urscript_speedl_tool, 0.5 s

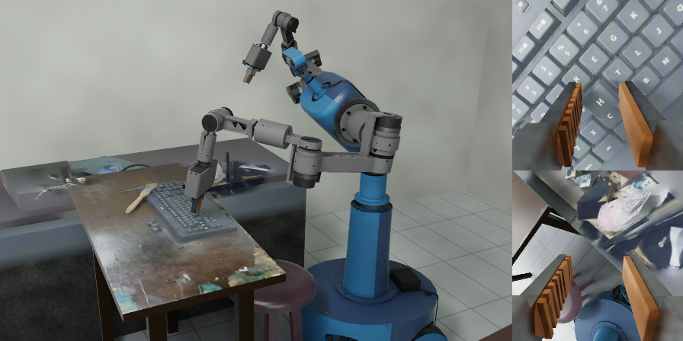R -38 474 2442, -45 89 -10, 37 29 88, 30. L -191 731 1663, -20 98 7, 33 0 94, 21. Base. Camera 784, 0 34 94, 100 0 0

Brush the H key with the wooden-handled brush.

speedl(in_tool([0.000, 0.000, 0.000, 0.00, 0.00, 0.00]), a=5) # right
rq_move(151) # right
speedl(in_tool([-0.001, 0.001, 0.008, 0.00, 0.00, 0.00]), a=5) # left
rq_move(189) # left
set_base([0.000, 0.000, 0.000])
